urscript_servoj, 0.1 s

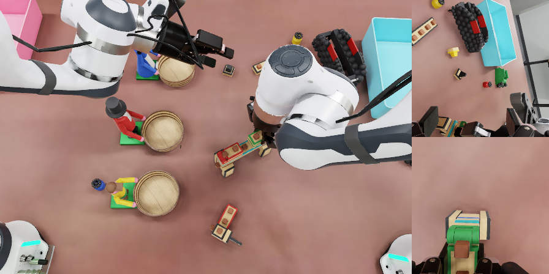R joints 24 11 27 -135 -10 144 120, 309 -123 111, 0 -1 -100, -85 -52 0, 32. L joints -29 15 -15 -119 -90 143 48, 443 -12 266, 1 -86 -51, -28 -49 82, 77. Camera -4 -1 896, 36 3 -93, 3 -100 -2
servoj([0.4226, 0.1898, 0.4796, -2.3627, -0.1803, 2.5146, 2.0864]) # right
rq_move(162) # right
servoj([-0.5067, 0.2539, -0.2650, -2.0849, -1.5669, 2.5024, 0.8319]) # left
rq_move(30) # left

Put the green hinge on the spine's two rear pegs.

servoj([0.4220, 0.2179, 0.4742, -2.3686, -0.1899, 2.5419, 2.0872]) # right
rq_move(254) # right
rq_move(31) # left
